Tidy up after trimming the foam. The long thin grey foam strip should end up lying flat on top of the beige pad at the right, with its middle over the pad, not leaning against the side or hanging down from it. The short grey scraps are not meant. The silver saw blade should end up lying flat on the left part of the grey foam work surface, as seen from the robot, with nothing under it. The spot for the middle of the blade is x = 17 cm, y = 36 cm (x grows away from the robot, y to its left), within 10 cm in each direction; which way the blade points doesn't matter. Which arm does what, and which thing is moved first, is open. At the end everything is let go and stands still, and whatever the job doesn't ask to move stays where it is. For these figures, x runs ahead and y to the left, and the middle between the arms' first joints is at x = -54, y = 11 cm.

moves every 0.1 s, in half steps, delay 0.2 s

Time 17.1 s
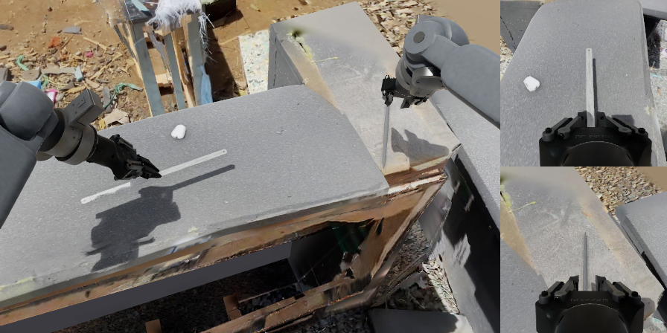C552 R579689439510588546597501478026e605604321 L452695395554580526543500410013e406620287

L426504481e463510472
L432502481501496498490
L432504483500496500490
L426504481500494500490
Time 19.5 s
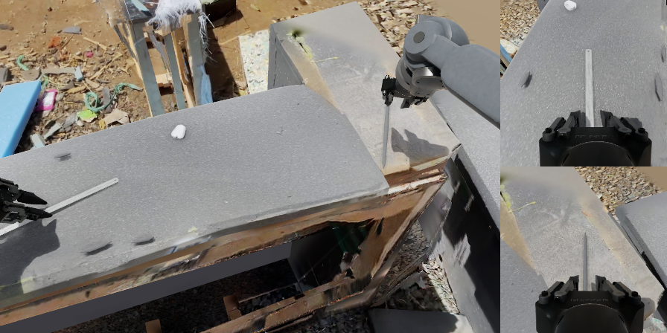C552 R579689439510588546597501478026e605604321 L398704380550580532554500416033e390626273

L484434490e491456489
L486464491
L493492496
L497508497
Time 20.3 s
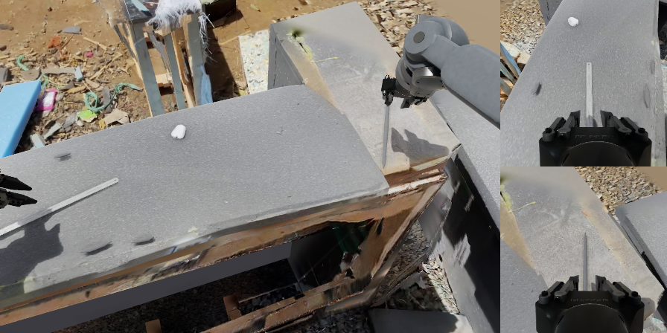C552 R579689439510588546597501478026e605604321 L396690379550580532554500416033e388619271

hold
hold
hold
hold
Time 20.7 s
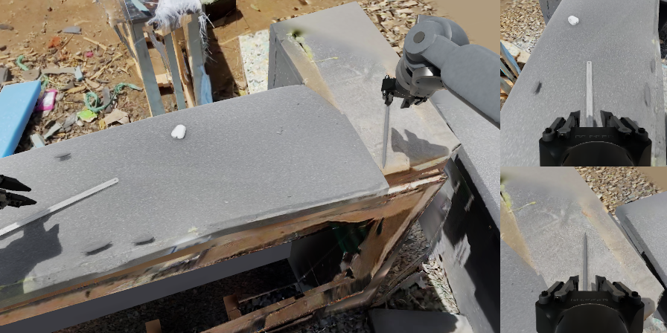C552 R579689439510588546597501478026e605604321 L396691379550580532554500416033e388619271

hold
hold
hold
hold
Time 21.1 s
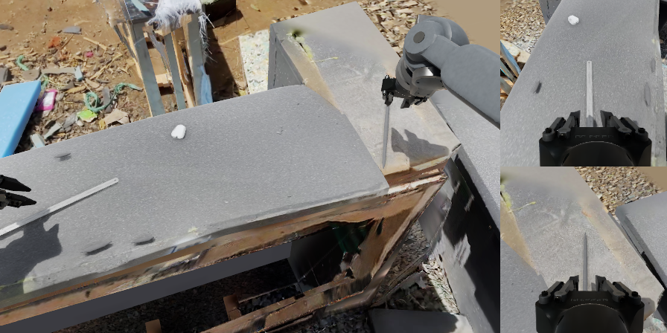C552 R579689439510588546597501478026e605604321 L395691379550580532554500416033e388619271

hold
hold
hold
hold
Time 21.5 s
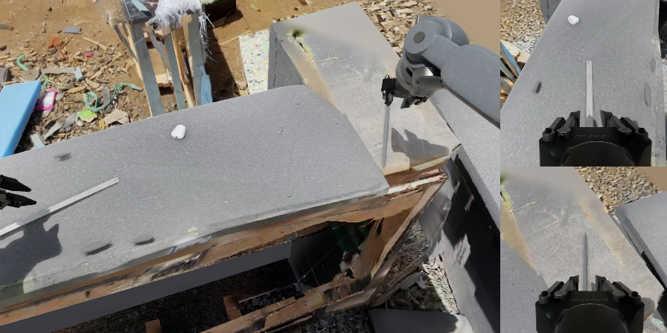C552 R579689439510588546597501478026e605604321 L395691379550580532554500416033e388619271

hold
hold
hold
hold
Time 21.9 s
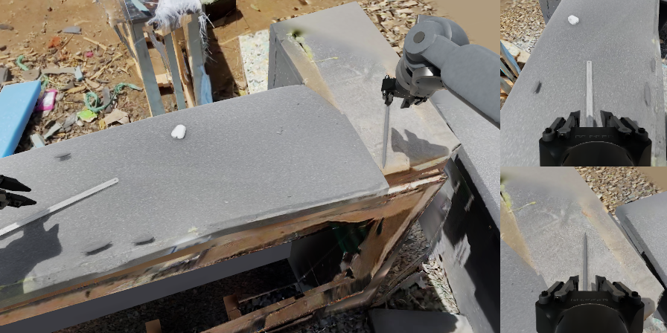C552 R579689439510588546597501478026e605604321 L395691379550580532554500416033e388619271

done
